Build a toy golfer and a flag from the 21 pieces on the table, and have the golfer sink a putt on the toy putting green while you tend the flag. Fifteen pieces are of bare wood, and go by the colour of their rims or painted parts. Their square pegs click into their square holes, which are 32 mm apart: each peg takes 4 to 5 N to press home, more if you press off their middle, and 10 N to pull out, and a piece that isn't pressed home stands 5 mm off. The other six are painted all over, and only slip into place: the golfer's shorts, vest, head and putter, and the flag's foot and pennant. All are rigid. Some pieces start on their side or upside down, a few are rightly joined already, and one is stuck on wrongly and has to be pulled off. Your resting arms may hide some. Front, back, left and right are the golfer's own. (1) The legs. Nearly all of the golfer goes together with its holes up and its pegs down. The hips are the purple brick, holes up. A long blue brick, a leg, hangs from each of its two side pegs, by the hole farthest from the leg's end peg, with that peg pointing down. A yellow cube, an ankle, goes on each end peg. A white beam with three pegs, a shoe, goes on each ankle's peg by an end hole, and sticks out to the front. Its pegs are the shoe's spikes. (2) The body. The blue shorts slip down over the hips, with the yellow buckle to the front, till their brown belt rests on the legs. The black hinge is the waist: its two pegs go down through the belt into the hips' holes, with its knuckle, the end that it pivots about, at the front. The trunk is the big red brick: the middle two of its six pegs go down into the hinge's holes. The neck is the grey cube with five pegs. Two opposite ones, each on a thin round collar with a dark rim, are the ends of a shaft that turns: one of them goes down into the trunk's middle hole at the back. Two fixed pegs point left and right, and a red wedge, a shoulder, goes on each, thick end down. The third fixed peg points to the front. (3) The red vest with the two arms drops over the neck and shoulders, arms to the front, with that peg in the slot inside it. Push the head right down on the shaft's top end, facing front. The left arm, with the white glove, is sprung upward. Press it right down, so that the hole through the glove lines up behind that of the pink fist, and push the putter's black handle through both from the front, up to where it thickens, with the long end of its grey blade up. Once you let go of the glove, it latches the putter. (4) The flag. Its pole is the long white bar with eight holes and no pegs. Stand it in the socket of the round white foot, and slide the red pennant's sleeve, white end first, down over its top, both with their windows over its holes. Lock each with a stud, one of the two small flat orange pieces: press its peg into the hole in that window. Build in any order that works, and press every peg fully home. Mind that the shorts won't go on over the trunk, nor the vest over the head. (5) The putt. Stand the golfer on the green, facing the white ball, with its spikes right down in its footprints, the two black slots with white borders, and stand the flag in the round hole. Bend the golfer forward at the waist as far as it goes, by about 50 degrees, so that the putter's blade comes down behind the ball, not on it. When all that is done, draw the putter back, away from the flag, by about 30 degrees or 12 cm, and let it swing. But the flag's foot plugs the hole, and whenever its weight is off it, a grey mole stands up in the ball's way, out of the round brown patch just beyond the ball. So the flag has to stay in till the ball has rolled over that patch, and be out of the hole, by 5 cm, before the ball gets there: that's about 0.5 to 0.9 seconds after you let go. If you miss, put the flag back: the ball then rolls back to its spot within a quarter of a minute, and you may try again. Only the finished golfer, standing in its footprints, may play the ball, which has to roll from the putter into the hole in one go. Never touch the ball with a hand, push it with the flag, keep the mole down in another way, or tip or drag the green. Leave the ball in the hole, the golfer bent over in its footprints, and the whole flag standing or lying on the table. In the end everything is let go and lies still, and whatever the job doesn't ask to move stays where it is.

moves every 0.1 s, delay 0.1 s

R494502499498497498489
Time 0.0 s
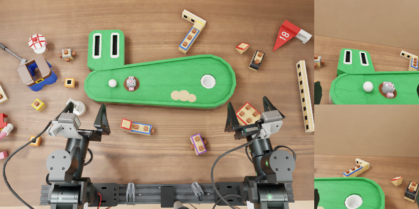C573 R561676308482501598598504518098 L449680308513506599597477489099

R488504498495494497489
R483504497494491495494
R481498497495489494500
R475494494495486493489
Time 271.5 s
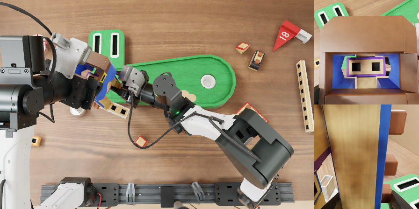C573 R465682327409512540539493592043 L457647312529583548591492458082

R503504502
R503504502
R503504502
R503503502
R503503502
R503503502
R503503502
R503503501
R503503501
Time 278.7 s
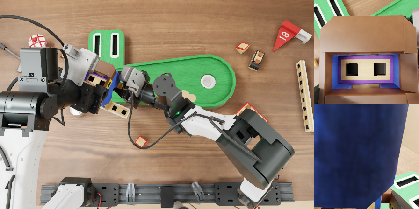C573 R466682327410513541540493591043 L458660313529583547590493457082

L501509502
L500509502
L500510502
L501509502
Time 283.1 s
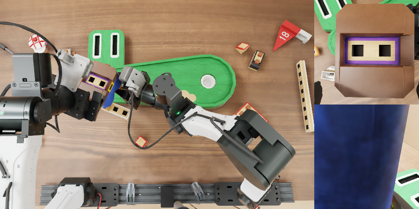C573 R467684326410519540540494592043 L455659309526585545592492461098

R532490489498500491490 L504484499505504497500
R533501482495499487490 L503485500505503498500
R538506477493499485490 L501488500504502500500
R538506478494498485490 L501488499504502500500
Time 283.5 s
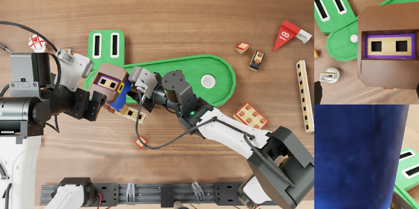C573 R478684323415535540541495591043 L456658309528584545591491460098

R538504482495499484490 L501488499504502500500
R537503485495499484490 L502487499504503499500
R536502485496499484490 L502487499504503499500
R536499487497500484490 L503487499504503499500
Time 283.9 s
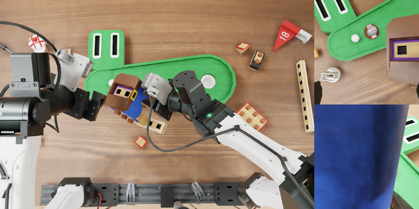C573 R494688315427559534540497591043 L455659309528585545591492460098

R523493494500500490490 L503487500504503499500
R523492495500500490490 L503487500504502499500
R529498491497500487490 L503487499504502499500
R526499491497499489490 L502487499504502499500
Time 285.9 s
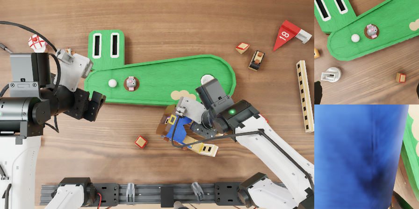C573 R531706299477596515540496592043 L455658309528585545591492460098

R512524485492499494490 L503489500504502499500
R510523487493499495490 L503489500504502499500
R510522487493499496490 L503489500504502499500
R510522487493499496490 L503489500504502499500
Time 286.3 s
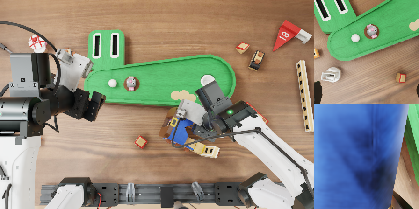C573 R533709299479597513539496592043 L455658309528585545591492460098

R509522486493499496490 L503489500504502499500
R508519487493499496490 L502489500504502499500
R508516487493499497490 L502490500503502499500
R508514487494499497490 L503493499
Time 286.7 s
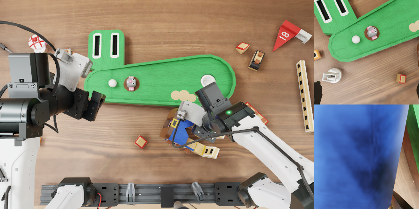C573 R533712299480597512539496592043 L455657309528584547591493459098

R508514487494499497490 L503496499
R507513487494499497490 L503497499
R507513487494499497490 L503497499
R507512487494499497490 L502497499
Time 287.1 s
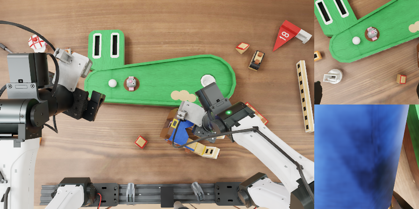C573 R533712298480597512539496592043 L455656309528584547591493459098

R507512487494499497490 L502497499
R507512487494499497490 L502497500
R507512487494499497490 L502497500
R507512487494499498490 L502497500
R506511489494499498490 L502498500
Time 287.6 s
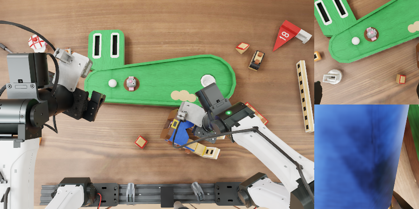C573 R534713297481598511539497592043 L455656309528583548591493458098

R504507492496500499490 L502498500
R502505494496500499490 L502498500
R502504494497500499490 L502498499
R502504494497500499490 L501498500
R502504494497500500490 L501498500
R502504494497500500490 L502498500
R502504494497500499490 L502498500
R502504494497500499490 L502498500
R502504494497500500490 L501498500
R502504494497500500490 L501498500
R502504494497500499490 L502498500
R502504494497500500490 L502498500
R502503495497500500490 L502498500
R502503494497500500490 L501499500
R501506494497500500490
R501509494497500500490 L502499500
R501511494497500500490 L502499499
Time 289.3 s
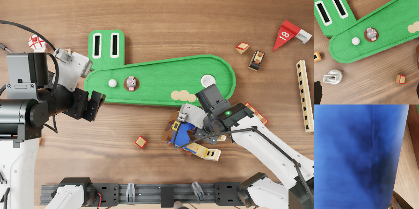C573 R535715297482598510539498592043 L455656309528583548591493458098

R501512495497500500490 L502499499
R501513495497500499490
R501511495497500499490
R502508494497500500490
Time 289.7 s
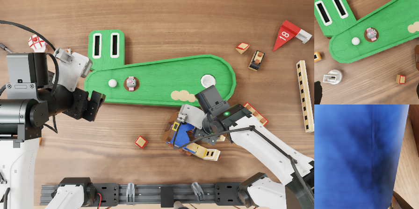C573 R535717297482598510539498592043 L455656309528583548591493458098

R502506494
R502505494497500500490
R501505494
R501505494
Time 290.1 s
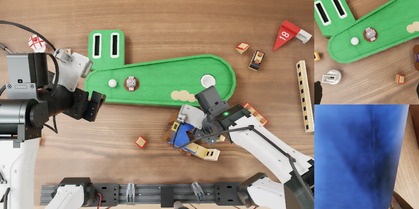C573 R535717297482598510539498592043 L456656309529583547590492458098

R502505494
R502505494
R502505494
R501505494
R501504494
R501504494
R501504494
R501504494
R501504494
R501504495
R501504495
R501504495
R501504495
R501504495
R501504495
R501504495
R500500500500500500490
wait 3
R500500500500500500525
R500500500500500500525
R500499502501500500516
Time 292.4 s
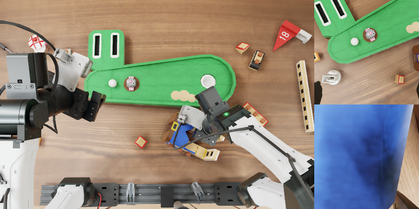C573 R535718295482598508539500592066 L456655309529583548590492458098

R500497504
R500497505
R500496506
R500476509504501500500
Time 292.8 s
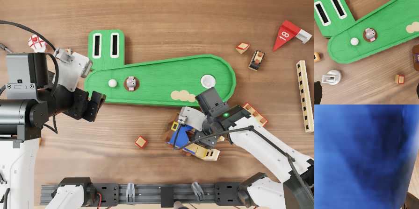C573 R535718295481598507538501592066 L456655309529583548590492458098

R501456511506501502500
R502445515508506503500
R501442521510510504500
R506449517506515503513
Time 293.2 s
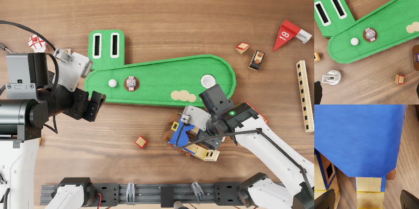C573 R537708294482598506542502591066 L456655309529583548590492458098

R510453514503520502513
R511453514503524502517
R511452514504526502511
R512455514504527502513
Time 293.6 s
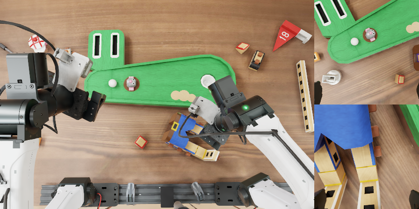C573 R541698294483598505560506580089 L456655309529583548590492458098

R513458513504528501509
R511468516502528500500
R510476520501528499500
R510481524501528498500
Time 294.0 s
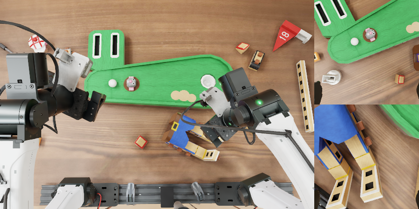C573 R544690295484598505579510560097 L456655309529583548590492458098

R511485524500529498500
R511484525501529498500
R512484525502529498500
R512484526502529498500
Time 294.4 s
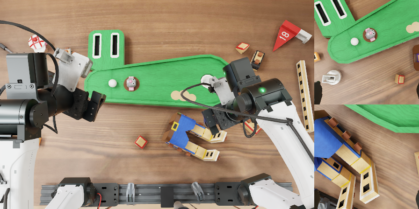C573 R546689300484599504592513536097 L456655309529583548590492458098

R513485525502529497500
R514485526502529497500
R515486525502529497500
R516486525502529497500
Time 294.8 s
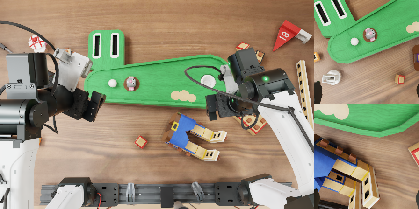C573 R548688304485599504598514512097 L456655309529583548590492458098

R516486525501529496500
R516486525501529496500
R517487525502529496500
R518488525502529496500
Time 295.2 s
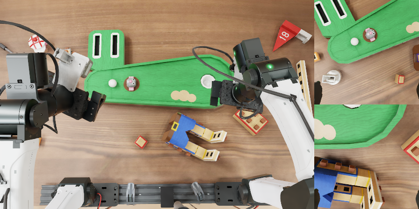C573 R551687310487599504597514480097 L456655309529583548590492458098

R519487524502529496500
R519488524502529495500
R520488524502529495500
R521489524502529495500
